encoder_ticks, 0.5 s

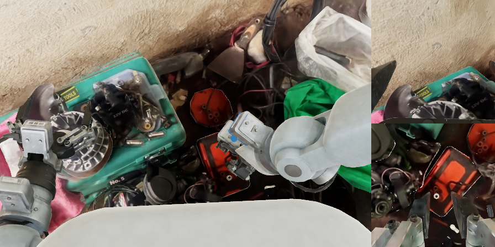R joints 30 58 -119 112 98 -10 24, 338 -102 178, 20 26 -94, 80 -60 1, 27. L joints 102 -74 -32 -127 -14 12 0, 416 210 372, 95 -15 -28, -15 -99 2, 101. Camera 73 9 1207, 32 -2 -95, -5 -100 0
2386,2702,695,3325,3162,1931,2318,27,3212,1209,1679,601,1886,2187,2046,101

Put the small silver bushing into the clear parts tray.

2305,2699,671,3266,3092,1982,2304,26,3212,1209,1679,601,1886,2187,2046,101
